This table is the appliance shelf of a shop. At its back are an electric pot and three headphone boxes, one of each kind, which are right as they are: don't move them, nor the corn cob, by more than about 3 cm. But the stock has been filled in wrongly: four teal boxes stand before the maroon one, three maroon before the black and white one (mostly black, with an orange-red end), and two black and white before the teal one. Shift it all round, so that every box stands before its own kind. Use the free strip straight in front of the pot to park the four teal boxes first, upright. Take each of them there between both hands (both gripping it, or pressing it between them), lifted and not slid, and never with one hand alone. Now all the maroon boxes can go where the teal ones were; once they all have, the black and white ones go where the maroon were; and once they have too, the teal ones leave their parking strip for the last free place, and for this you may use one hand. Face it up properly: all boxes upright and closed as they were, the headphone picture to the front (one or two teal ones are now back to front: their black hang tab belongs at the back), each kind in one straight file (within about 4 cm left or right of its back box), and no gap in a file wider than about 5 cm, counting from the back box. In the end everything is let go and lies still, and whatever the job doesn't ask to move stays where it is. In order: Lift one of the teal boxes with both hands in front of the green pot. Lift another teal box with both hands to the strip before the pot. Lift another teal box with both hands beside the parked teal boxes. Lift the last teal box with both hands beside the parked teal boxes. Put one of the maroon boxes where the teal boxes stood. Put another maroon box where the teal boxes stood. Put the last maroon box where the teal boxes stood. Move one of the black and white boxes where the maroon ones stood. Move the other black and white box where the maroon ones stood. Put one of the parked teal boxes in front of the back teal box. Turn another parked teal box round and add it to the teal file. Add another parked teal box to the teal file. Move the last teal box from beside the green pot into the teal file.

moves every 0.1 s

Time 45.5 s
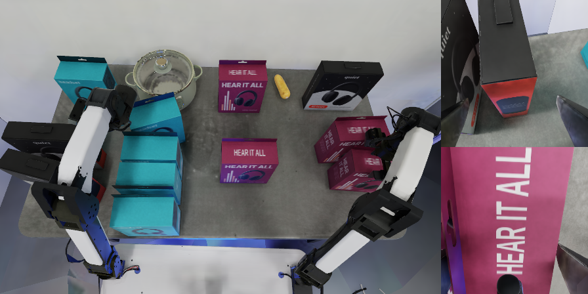C564 R632691333500600500495500400087 L404679345426566510515502599087

R520512501
R517515500497499501500
R510511501
R504506501
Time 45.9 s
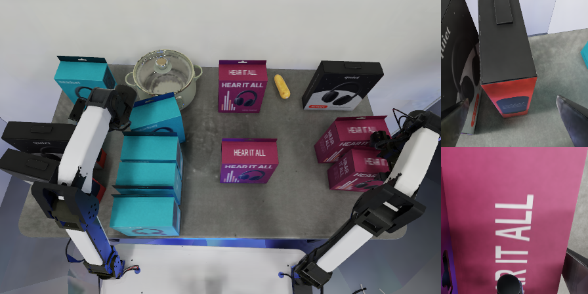C564 R637694333499600497496497400087 L404679345426566510515502599087

R500502502500500501460
R500502501500500501460
R499491499501500499460
R498480499503500497460
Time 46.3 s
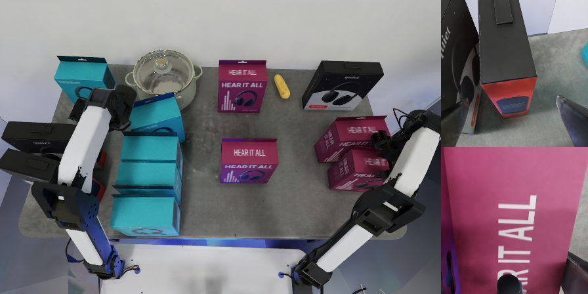C564 R637693333499600498496498400078 L404679345426566510515502599087

R481475489503499496460
R464475481502498495490
R446482476500498497490
R439490476
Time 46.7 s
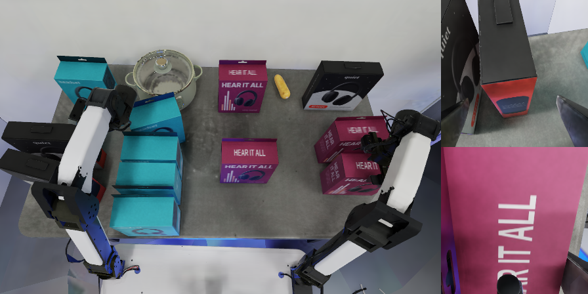C564 R621686325503600498500498400078 L404679345426566510515502599087

R436496476500500499490
R436497476500501499490
R437499478
R436500478500502499490
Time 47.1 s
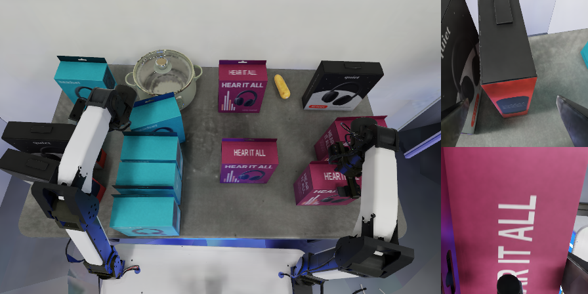C564 R595685316504600496503496400078 L404679345426566510515502599087

R436500479
R435500479501503500490
R435500481501504501490
R433500484502504502490
